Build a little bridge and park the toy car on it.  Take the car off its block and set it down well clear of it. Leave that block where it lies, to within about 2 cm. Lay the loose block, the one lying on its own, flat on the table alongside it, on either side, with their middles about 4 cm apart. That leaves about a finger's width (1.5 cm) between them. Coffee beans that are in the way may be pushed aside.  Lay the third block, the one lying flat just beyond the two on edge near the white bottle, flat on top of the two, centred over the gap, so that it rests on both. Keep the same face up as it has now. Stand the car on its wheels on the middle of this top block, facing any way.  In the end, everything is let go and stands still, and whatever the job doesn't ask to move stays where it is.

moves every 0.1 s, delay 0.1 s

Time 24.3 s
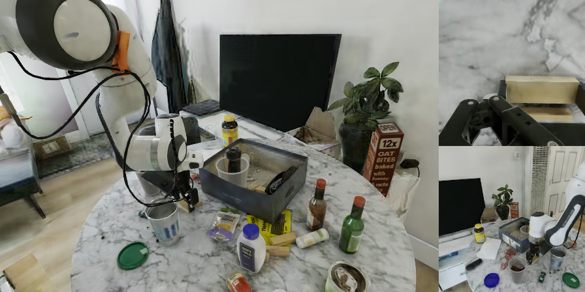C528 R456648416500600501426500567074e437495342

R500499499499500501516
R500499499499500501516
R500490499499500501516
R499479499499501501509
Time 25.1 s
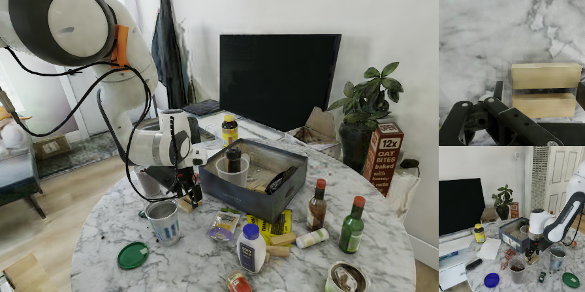C528 R463641416499600502432498573079e438492338

R557457449500517504487
R559465445500516505493
R557469446500515505488
R555471449501514505493
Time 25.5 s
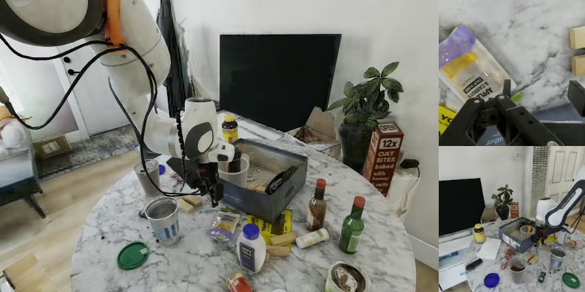C528 R485632401497600504446496584064e443486327

R554471453501514505488
R556471456501514505493
R558472460501514505489
R560473461501514505494
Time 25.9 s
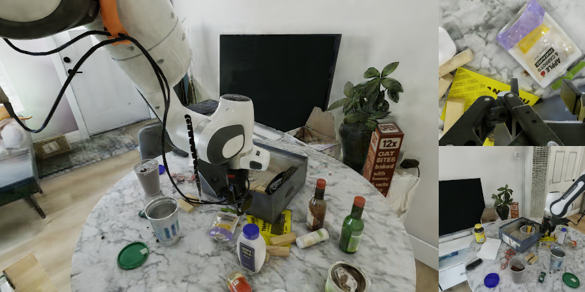C528 R503628387496600505457493590051e447485319

R561483466501514505490
R561494470501513506495
R554511481502511505500
R549526491502508505500
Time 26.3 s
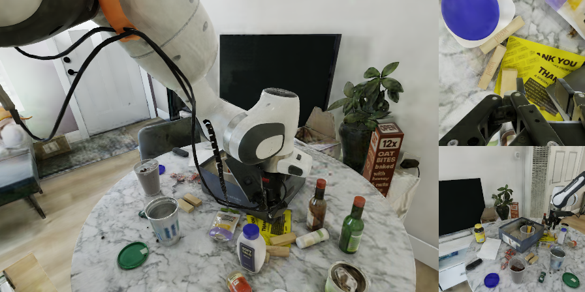C528 R526623373494600507472492596040e453488313

R534530501502506504500
R523528507502504504500
R512515510502503504500
R505503509501502503500
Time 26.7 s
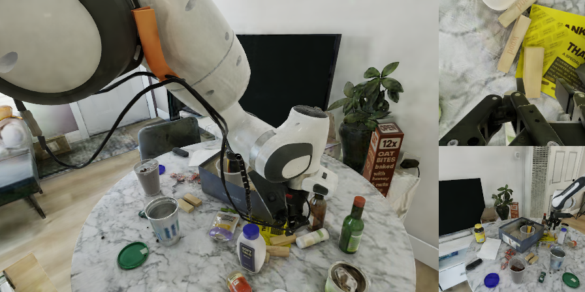C528 R534633371493599508477491597040e459497313

R502494508
R499490506
R498489506
R496491505
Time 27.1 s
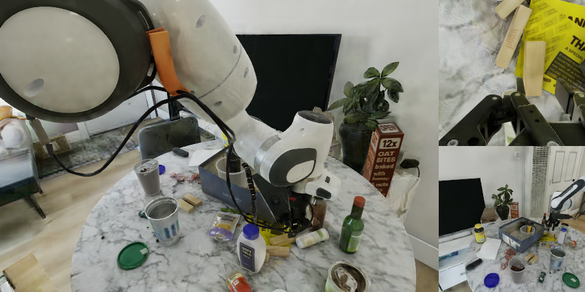C528 R536634372492599508477490597040e460500314

R497492504
R497494502
R497495500
R498496498
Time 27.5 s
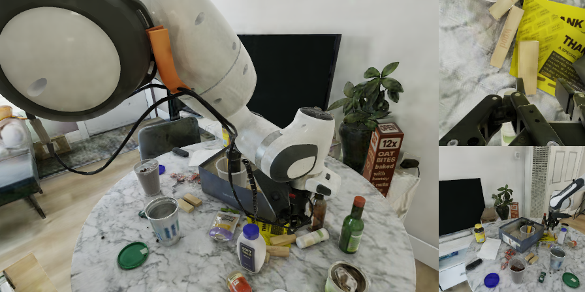C528 R536633373491599509478490597040e460500314

R498497498
R498498498
R498499498
R498500498
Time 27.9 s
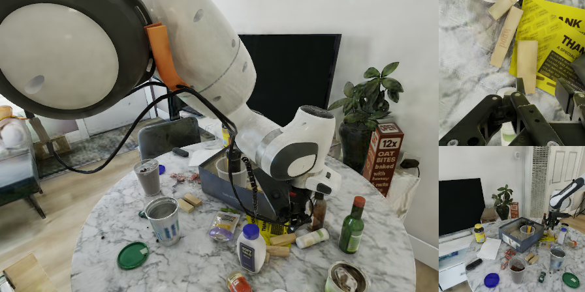C528 R536632373491599509478490597040e460500314

R498500498
R498500498
R498500498
hold
hold
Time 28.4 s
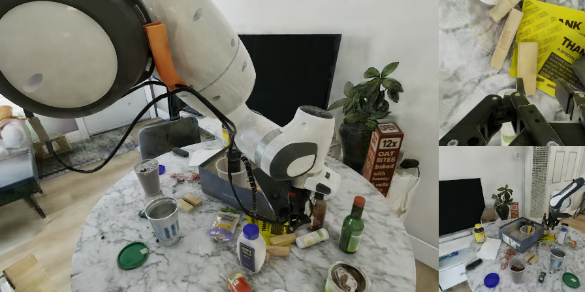C528 R535632373490599508478490597040e460499314

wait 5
R501501502
R501501502
R501510501499500499500
R501519500497500499500
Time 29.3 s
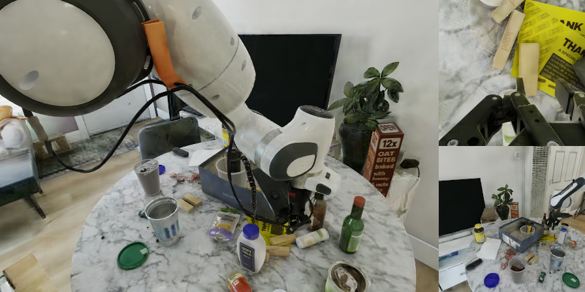C528 R535632372490599508478490597040e460499314

R501531500497500499500
R503540501497500499500
R504539501497500498500
R507534502498500498500
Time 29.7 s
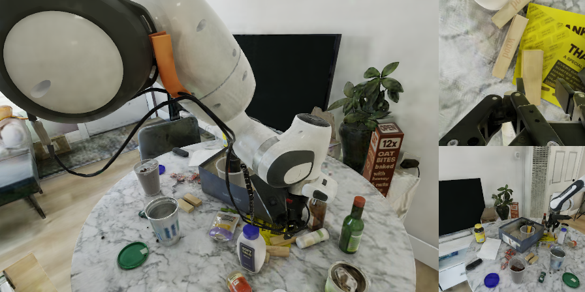C528 R533638372490599507478490597040e461501315

R510523503498500498500
R512514503498500498500
R512508503498500498500
R512506503498499498500
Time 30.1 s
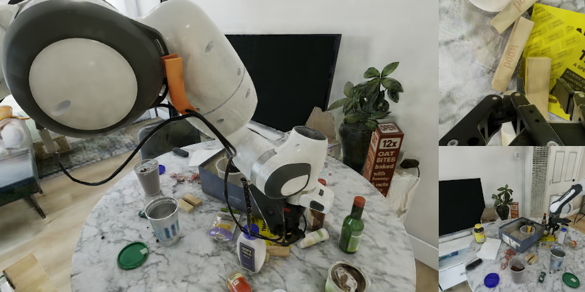C528 R533644372490599508479490597040e462505316

R510506503497499498500
R508507502497499498500
R505506501
R502504500
